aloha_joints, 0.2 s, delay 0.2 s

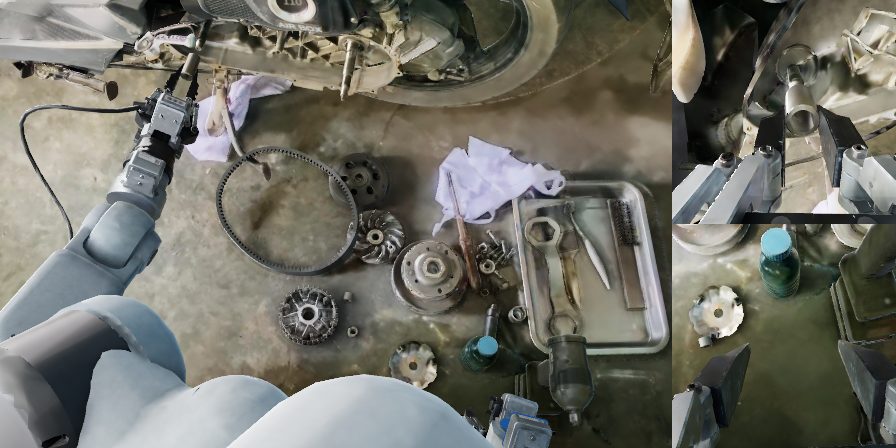R joints -18 45 -76 119 86 -12 57, 290 -52 176, 41 23 -88, 47 -88 -1, 60. L joints 100 -68 -54 -93 -16 -12 -13, 345 616 291, 84 52 -15, 45 -83 -33, 20. Camera 74 48 1208, 25 24 -94, 69 -73 0
[1.753, -1.190, -0.938, -1.626, -0.276, -0.210, -0.228, 0.20, -0.317, 0.790, -1.328, 2.072, 1.510, -0.213, 0.989, 0.59]

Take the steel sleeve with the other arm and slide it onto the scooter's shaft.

[1.731, -1.171, -0.937, -1.606, -0.289, -0.194, -0.211, 0.00, -0.317, 0.790, -1.328, 2.072, 1.510, -0.213, 0.989, 0.59]
